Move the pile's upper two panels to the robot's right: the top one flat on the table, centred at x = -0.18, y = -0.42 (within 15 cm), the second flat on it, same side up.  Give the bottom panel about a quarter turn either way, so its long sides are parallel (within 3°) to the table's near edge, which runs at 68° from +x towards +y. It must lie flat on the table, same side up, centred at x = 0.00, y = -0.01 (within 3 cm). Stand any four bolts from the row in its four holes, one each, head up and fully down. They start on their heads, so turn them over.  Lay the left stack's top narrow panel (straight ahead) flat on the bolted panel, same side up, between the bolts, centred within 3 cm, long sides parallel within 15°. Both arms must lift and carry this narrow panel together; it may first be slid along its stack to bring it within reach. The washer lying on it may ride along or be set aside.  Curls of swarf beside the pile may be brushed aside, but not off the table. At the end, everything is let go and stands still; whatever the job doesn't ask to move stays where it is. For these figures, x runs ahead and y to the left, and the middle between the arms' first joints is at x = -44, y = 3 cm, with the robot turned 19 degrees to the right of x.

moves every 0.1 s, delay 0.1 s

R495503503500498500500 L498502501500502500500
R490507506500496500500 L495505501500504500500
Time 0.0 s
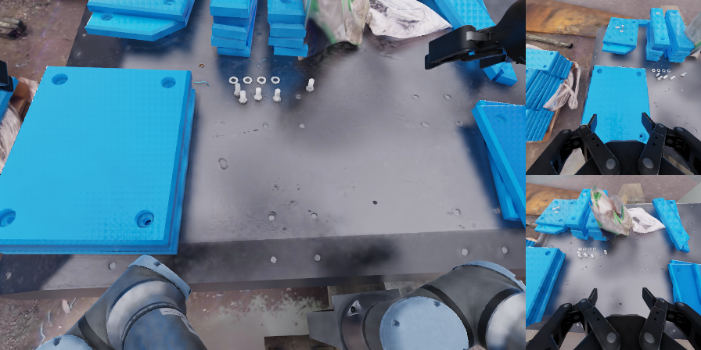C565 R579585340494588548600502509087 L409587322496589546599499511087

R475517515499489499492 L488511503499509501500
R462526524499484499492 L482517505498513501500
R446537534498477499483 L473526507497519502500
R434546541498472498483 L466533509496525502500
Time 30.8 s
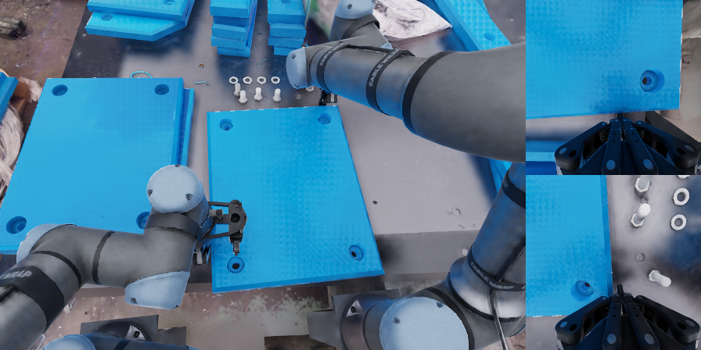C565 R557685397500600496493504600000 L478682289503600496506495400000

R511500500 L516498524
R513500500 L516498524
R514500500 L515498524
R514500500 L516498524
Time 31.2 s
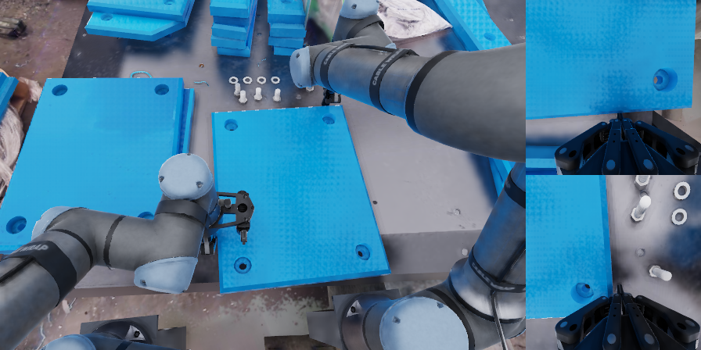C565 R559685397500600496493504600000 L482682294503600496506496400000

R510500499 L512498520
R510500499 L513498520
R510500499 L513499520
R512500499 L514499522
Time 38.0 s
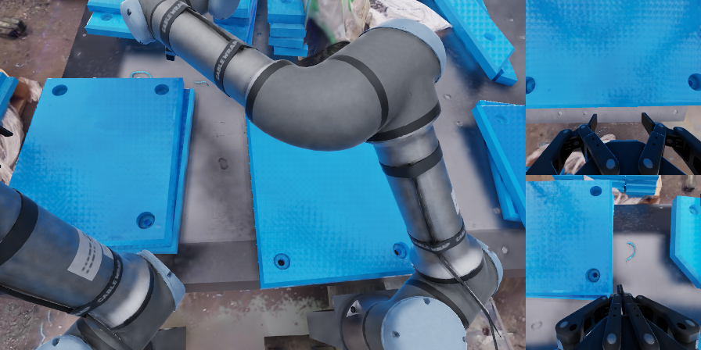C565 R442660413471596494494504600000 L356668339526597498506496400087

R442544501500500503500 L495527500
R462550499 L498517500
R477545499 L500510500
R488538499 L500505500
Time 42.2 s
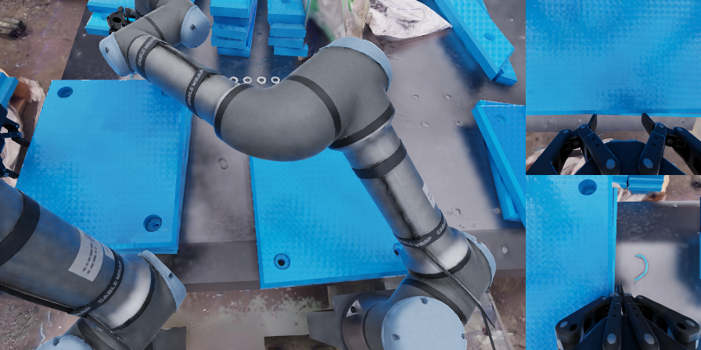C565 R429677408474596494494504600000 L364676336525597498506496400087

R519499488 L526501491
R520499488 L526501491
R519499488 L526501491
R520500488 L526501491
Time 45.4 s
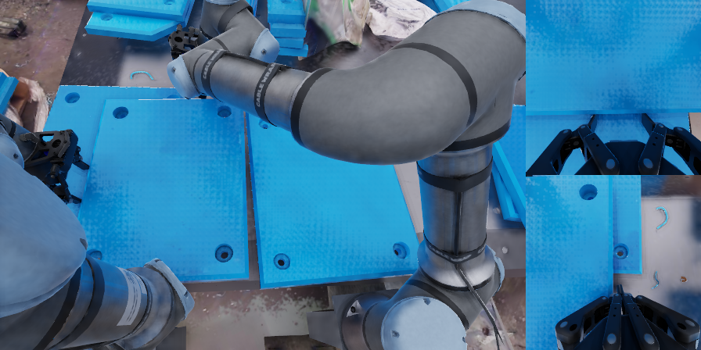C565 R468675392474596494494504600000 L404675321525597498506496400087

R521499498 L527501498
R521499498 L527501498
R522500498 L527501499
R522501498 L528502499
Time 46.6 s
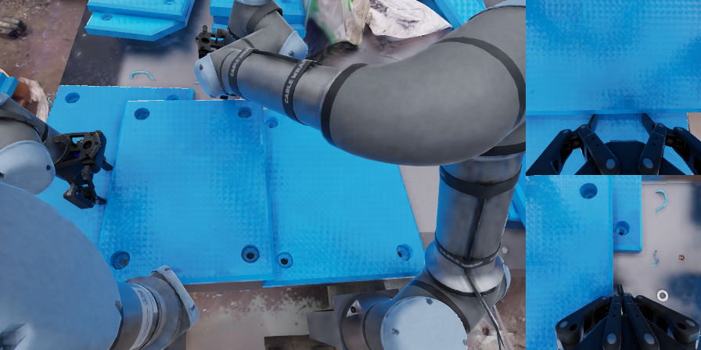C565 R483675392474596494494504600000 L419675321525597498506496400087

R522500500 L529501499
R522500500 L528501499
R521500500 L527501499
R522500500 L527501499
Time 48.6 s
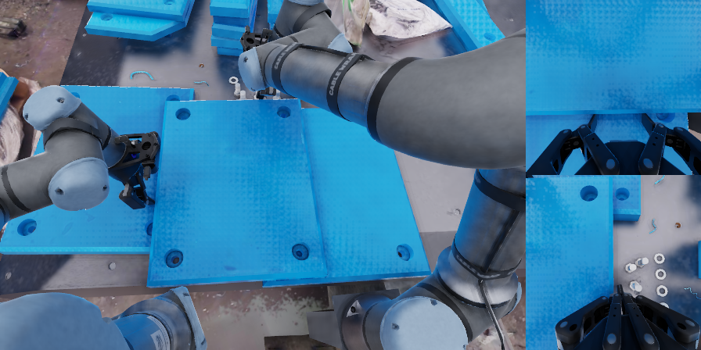C565 R509674393474596494493504600000 L446675322525597498507497400087

R522500500 L528501499
R522500500 L527501498
R522500500 L526501498
R522500500 L526502498
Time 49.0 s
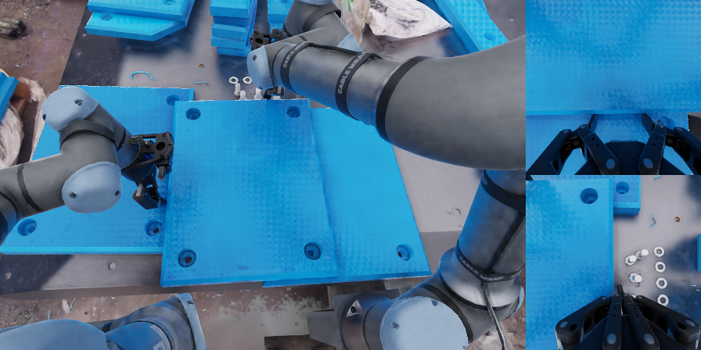C565 R514674393474596494493504600000 L453675322525597499507497400087

R521500499 L526502499
R522500499 L526502499
R522500499 L526502499
R522501499 L526501499
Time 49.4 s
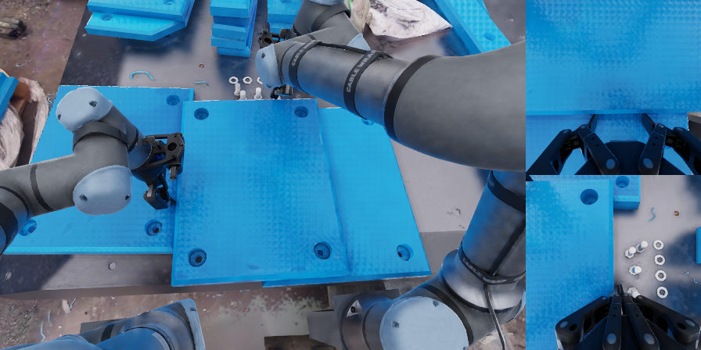C565 R519674393474596494493504600000 L458675322525597499507497400087

R522501500 L525501499
R522501500 L525501499
R522500500 L525501499
R522500500 L525500500
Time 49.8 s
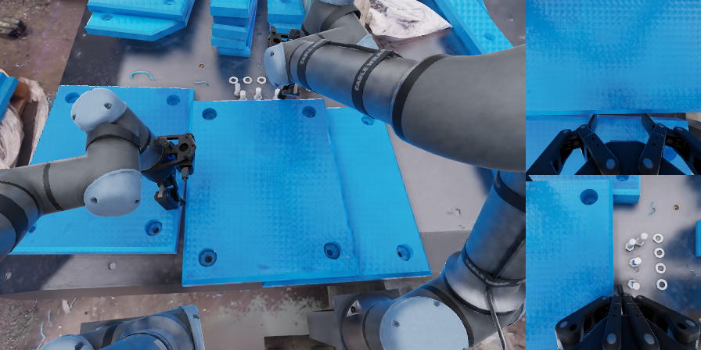C565 R524674394474596494493504600000 L464676321525597498507497400087

R521500499 L525500500500499499500
R521500499 L526500500
R521500499500499500500 L526500500
R522500499 L526500500
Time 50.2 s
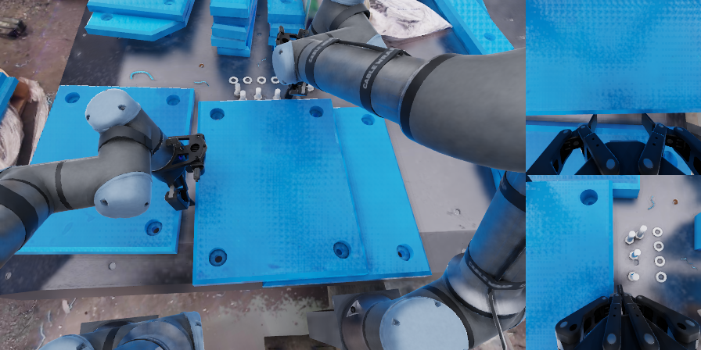C565 R529674394474596494493504600000 L469676321525597498507496400087

R522501499 L525500501
R522501499 L525500501
R522501499 L525500501
R522501499 L525500501
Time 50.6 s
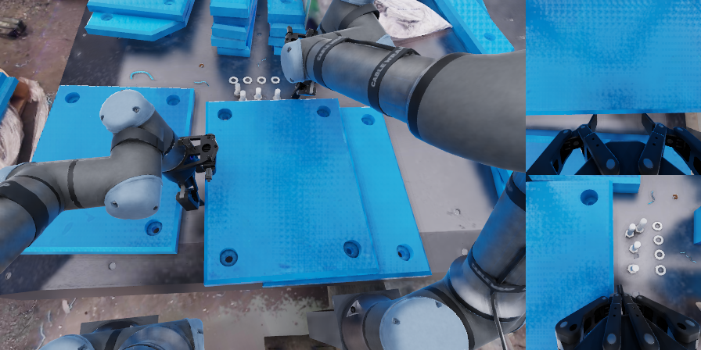C565 R534674394474596494492504600000 L474676321525597499508496400087

R522501499 L524500501
R522501499 L527501501
R522501499 L533501501
R522501499 L535500501
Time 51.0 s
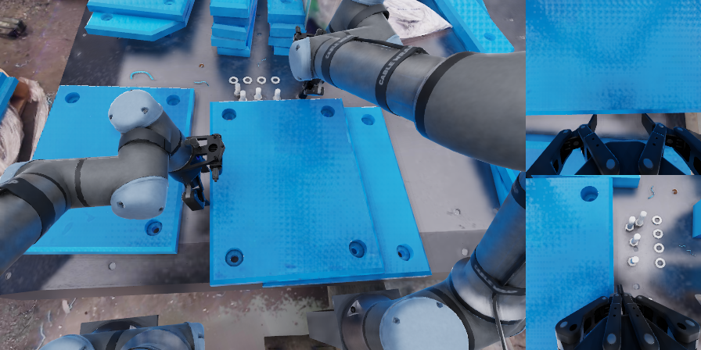C565 R540674394474596494492504600000 L478676322525597499508496400087

R521500499 L531500500
R522500499 L528500500
R522500499 L526500500
R522500499 L525500501
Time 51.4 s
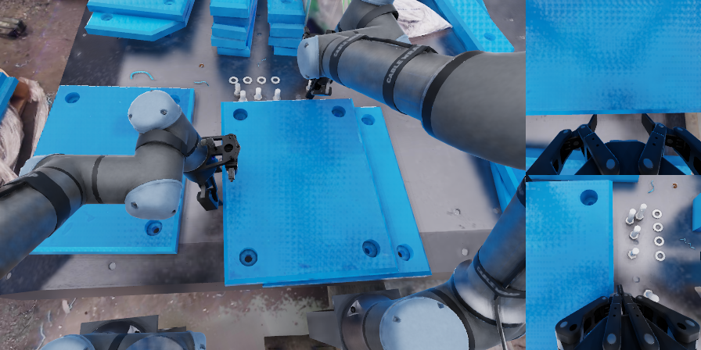C565 R545674394474596494492504600000 L485676322526597499508497400087

R521500499 L525500501
R521500499 L525500501
R522500499 L525500501
R522501499 L525500501
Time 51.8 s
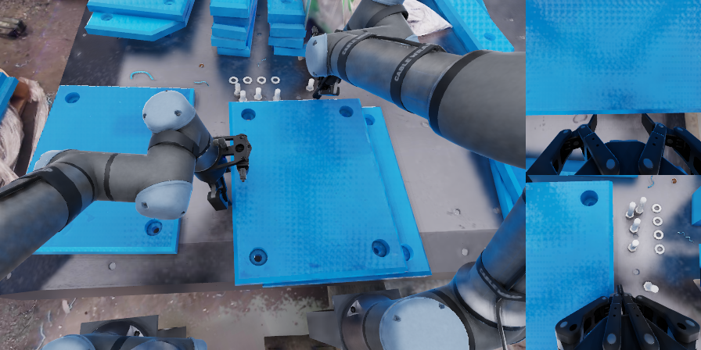C565 R550674395474596494492504600000 L490676322526597499508496400087

R522501499 L524500501
R521501500 L524500501
R521500500 L524500501
R522500500 L525500501
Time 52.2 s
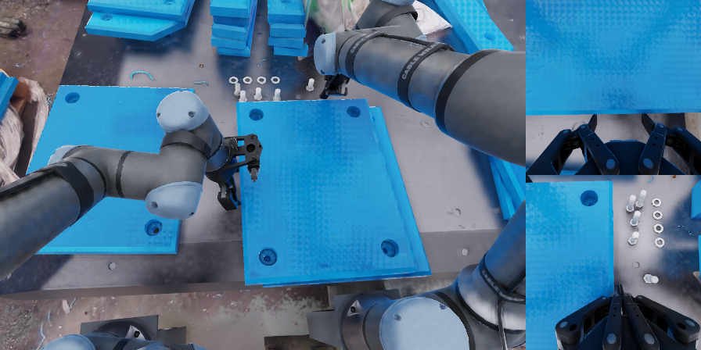C565 R555674395474596494492504600000 L496676322526597499508496400087

R521500500 L524500501
R522500500 L524500501
R522500500 L524500501
R522500500 L525500501
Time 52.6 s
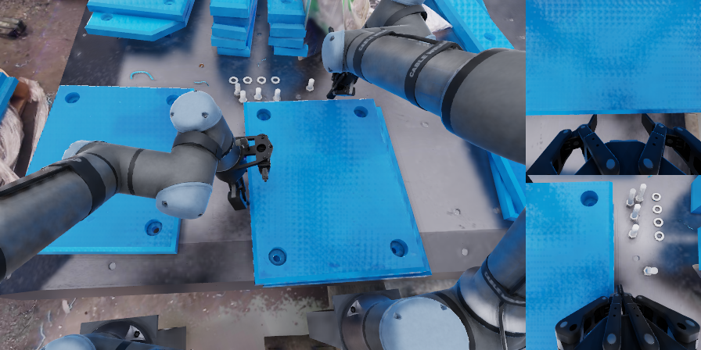C565 R560674395474596494492504600000 L501676322526597499508496400087

R521500500 L525500501
R521500500 L525500501
R521501500 L525500501
R522501500 L525500500
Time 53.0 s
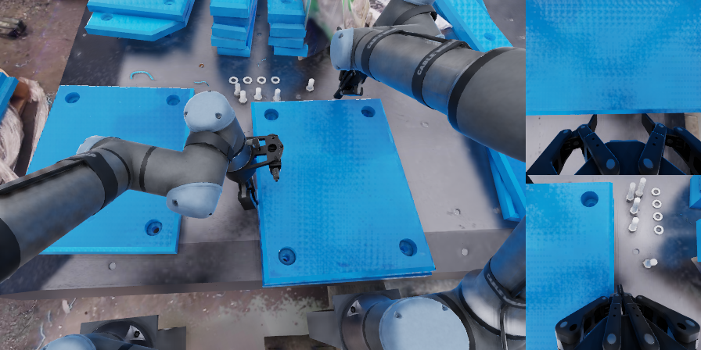C565 R565673395474596494492504600000 L506676323526597499508496400087

R522501500 L525500500
R517498503 L515496500
R512494506 L509492500
R507491506 L504490500
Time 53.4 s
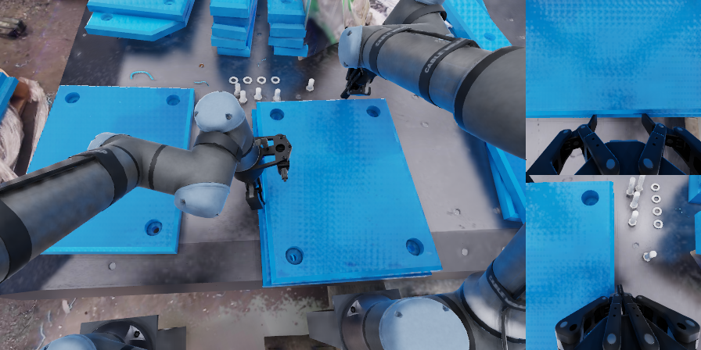C565 R570673395474596494492504600000 L510676323525597499508496400087

R503489505 L500491500
R502488504 L499491501
R501488502 L499493501
R501488502 L499494501
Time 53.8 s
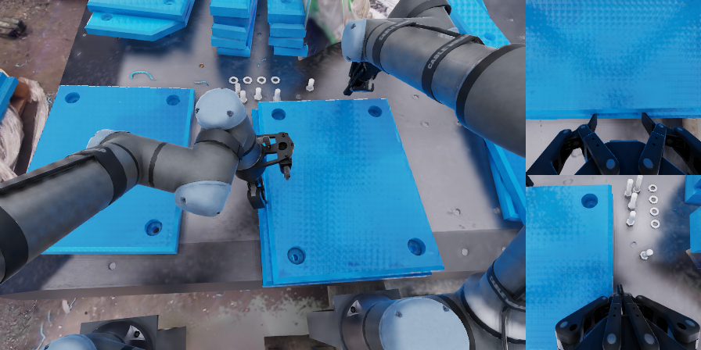C565 R571671397474596494492504600000 L511674323526597499508496400087

R500488502 L500495500
R500489501 L500496500
R500490501 L501496500
R500491501 L501497500
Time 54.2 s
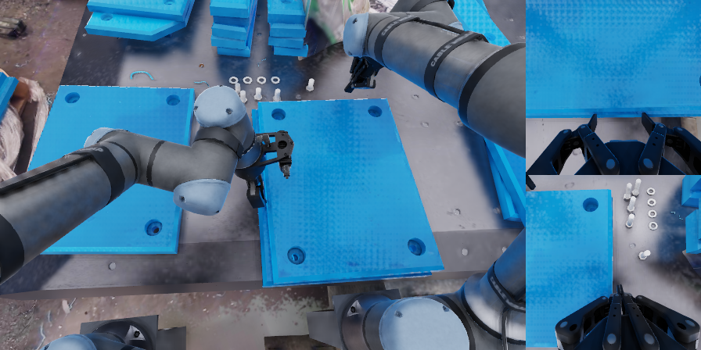C565 R571668397474596494492504600000 L510672323526597499508496400087

R500492501 L501497501
R500493501 L501497501
R500493501 L502497501
R500494501 L502498500
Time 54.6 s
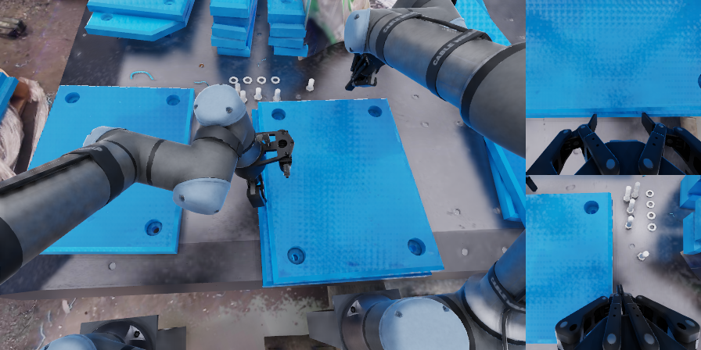C565 R571666397474596494492504600000 L510672323526597499508496400087

R500494501 L502498500
R500495501 L502498500
R500495501 L502498500
R500495501 L501498500
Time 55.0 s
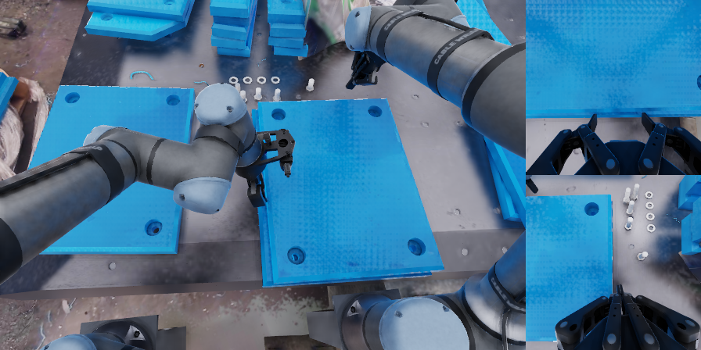C565 R571665397474596494492504600000 L511671323526597499508497400087

R500495501 L501498500
R500495501 L501498500
R500495501
R500495500 L501499500
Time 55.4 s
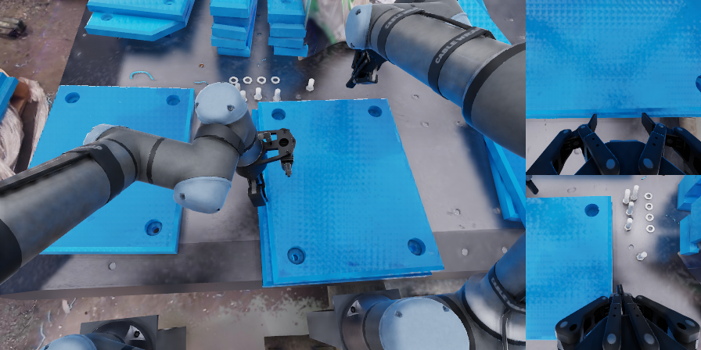C565 R571664397474596494492504600000 L511671323526597499508496400087

R500495500 L501499500
R500495500
R500496500
R500497500 L501500500
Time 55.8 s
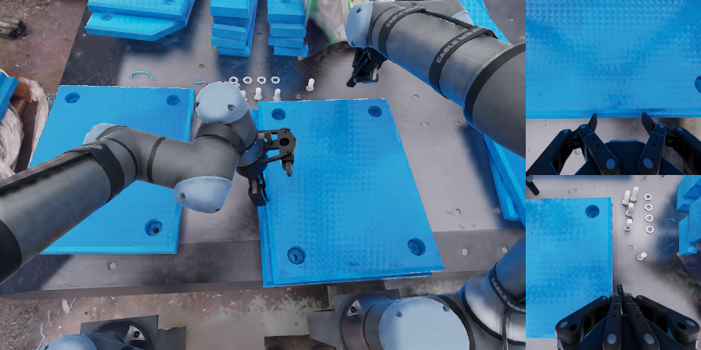C565 R571663397474596494492504600000 L511670323526597499508496400087

hold
L502500500
R500500500 L500500500
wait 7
R493500497499500499500 L494502496
R486500494498500498500 L488503492
R465500486496499495500 L475507483
R447500479493498492500 L464510476
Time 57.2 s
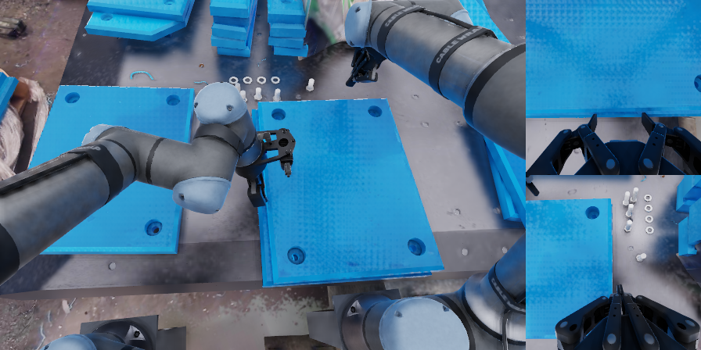C565 R570663397475597494492505600000 L510671322526597499508496400087

R426500470491498489500 L467517460
R410500464489497487500 L473522445
R399499459488497485500 L485527433
R393499457487497484500 L494530425
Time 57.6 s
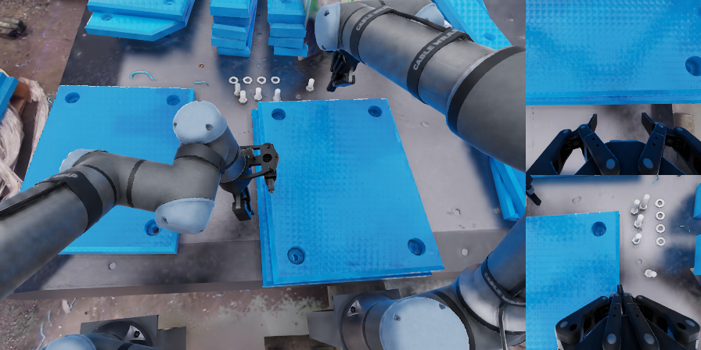C565 R554663391483598486491512599000 L503674313526597498508496400087

R390498456487497484500 L502529429
R389498456487496484500 L508528436
R391500456487496484500 L511522454
R393500456487496484500 L514518470
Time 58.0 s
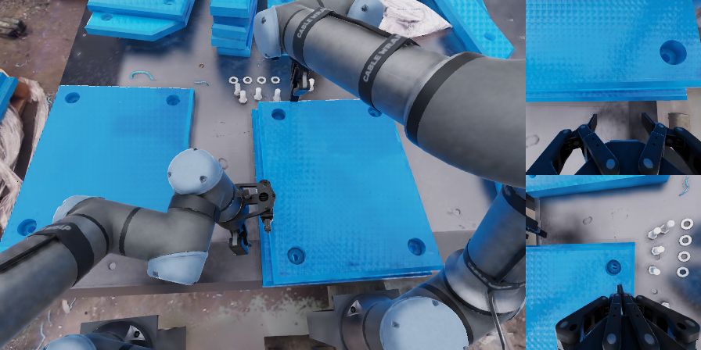C565 R527662380496597475491524597000 L502681297526597499508496400087

R406510461488497485500 L511512483
R419520465490498487500 L508507491
R444534474493498490500 L505504495
R465546482495499494500 L502502497
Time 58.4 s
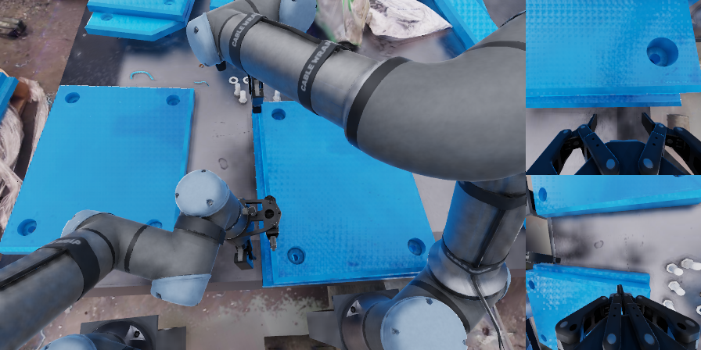C565 R504664371509594466492535594000 L505684291526597499508497400087

R483551488497499496500 L501501498
R494554493
R501547495
R503539497
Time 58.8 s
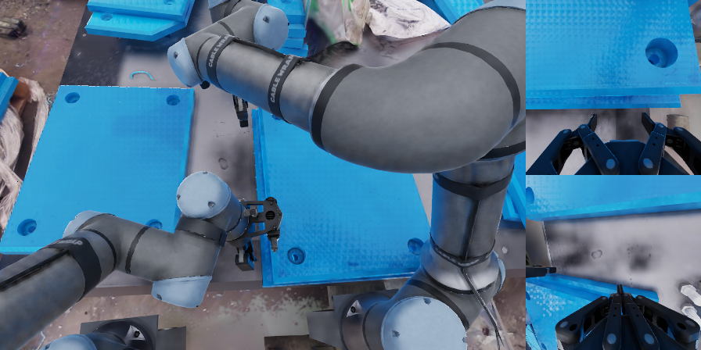C565 R498675368513592464493537592000 L505684291526597499508497400087

R503527498
R502517499
R501510499
R501506500
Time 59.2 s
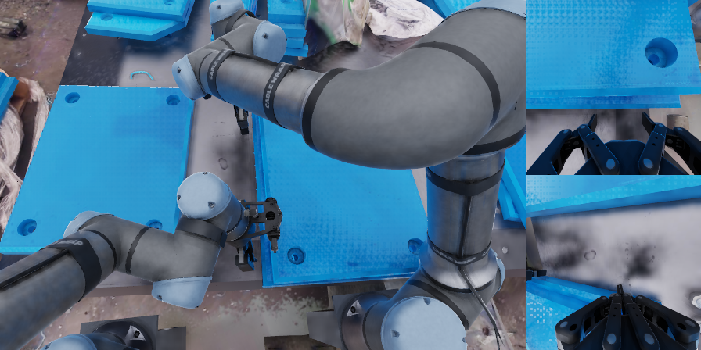C565 R499682367513592463493538592000 L505684291526597499508496400087

R501504500
R501503500
R501502500
hold
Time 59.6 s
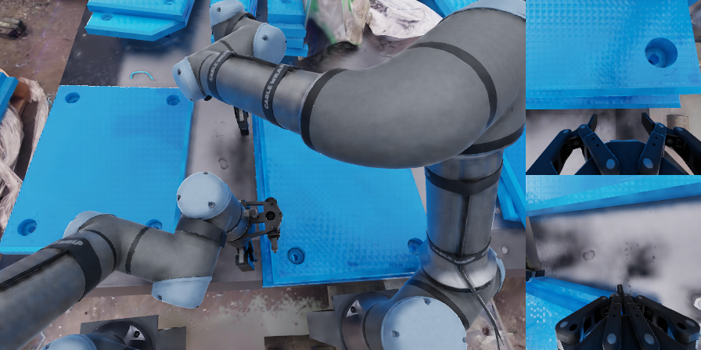C565 R499683367513592463493538592000 L505684291526597499508496400087

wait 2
R503500500 L503500501
R505500500 L505500501
R507500500 L508500501
R507499500 L510500502
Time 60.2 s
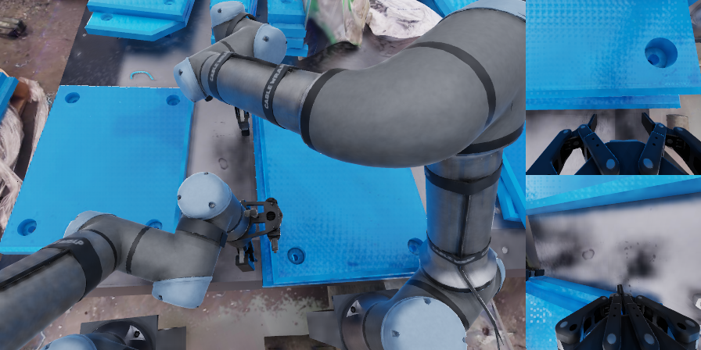C565 R499684367514592463493538592000 L506685291526597498508496400087

R510499501 L513500502
R512498501 L516500502
R514498501 L518499502
R516498501 L520499502
